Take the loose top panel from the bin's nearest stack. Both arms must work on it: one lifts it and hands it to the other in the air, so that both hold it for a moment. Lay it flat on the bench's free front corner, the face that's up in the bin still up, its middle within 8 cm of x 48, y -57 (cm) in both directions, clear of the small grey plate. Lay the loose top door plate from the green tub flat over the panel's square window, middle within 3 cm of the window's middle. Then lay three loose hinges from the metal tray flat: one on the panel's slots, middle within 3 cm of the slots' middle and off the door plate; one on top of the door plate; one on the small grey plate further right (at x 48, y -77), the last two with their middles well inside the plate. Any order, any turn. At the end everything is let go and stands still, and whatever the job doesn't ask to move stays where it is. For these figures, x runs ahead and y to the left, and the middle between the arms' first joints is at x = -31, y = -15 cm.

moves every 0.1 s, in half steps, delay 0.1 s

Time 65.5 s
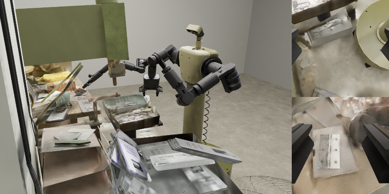C521 R361680795422563502502500600048e490646822 L506649648498580560600501502072e555628581

hold
hold
hold
hold
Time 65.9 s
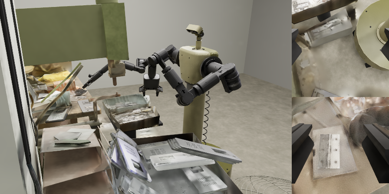C521 R361680795422563502502500600048e490646822 L506649648498580560600501502072e555628581

done
